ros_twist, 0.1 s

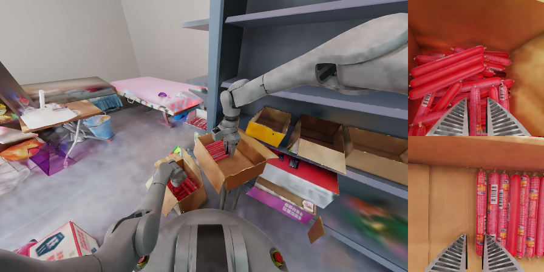R 565 -121 484, 7 -9 -99, 91 42 2, 25. L 588 188 174, 39 2 -92, 65 -72 25, 28. Base. Camera 38 24 987, 81 0 -58, 0 -100 0

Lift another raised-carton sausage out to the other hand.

right_twist: {linear: {x: -0.019, y: -0.007, z: 0.003}, angular: {x: 0.00, y: 0.00, z: 0.00}}
right_gripper: {position: 0.025}
left_twist: {linear: {x: -0.056, y: 0.019, z: 0.062}, angular: {x: 0.01, y: -0.10, z: 0.01}}
left_gripper: {position: 0.029}
cmd_vel: {linear: {x: 0.000, y: 0.000}, angular: {z: 0.00}}
